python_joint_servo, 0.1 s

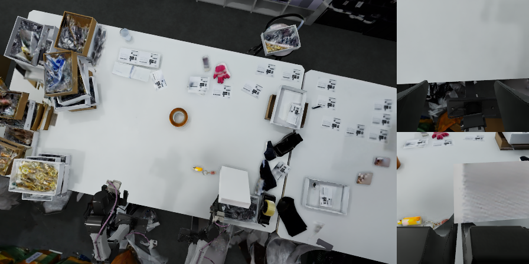R joints -20 65 24 40 -19 1, 365 -301 204, 100 -1 -1, -1 -100 -2, 4. L joints 11 86 111 -87 6 10, 280 272 307, 48 -2 -88, -2 -100 1, 87. Camera 658 -103 1503, 5 2 -100, 23 -97 0
right.servo_j([-0.344, 1.139, 0.423, 0.705, -0.329, 0.018])
right.gripper.move(0.004)
left.servo_j([0.191, 1.501, 1.941, -1.518, 0.112, 0.181])
left.gripper.move(0.087)

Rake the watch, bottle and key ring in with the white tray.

right.servo_j([-0.358, 1.065, 0.350, 0.710, -0.342, 0.007])
right.gripper.move(0.000)
